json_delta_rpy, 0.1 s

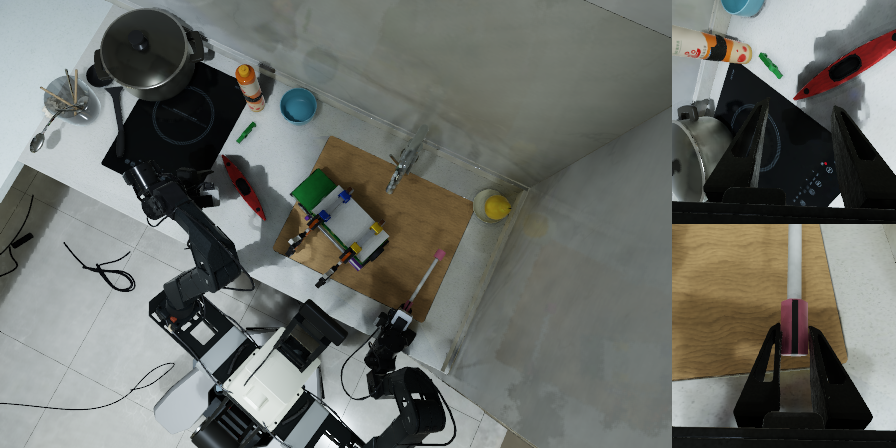R 352 -157 79, 84 7 -54, 13 -99 8, 18. L 262 448 238, 69 -2 -72, -61 -56 -56, 41. Camera 237 8 1458, 12 10 -99, 65 -76 1

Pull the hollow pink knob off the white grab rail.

{"right": {"position": {"x": -2.4, "y": 2.9, "z": 7.0}, "rotation": {"roll": -0.8, "pitch": -1.2, "yaw": 3.7}, "grip": 0.00}, "left": {"position": {"x": 9.3, "y": -5.7, "z": 0.5}, "rotation": {"roll": 0.0, "pitch": -1.7, "yaw": -3.6}, "grip": 0.44}}
